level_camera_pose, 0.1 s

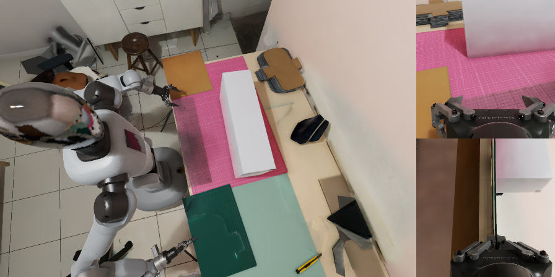R -71 1163 -234, 85 0 53, 0 -100 0, 3. L -176 1044 578, 80 60 -4, -3 -2 -100, 102. Camera 1168, 0 96 29, 100 0 0
R482791192585500553500400500003 L456761395580560496497498400102

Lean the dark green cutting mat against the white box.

R482780191584514553514401504000
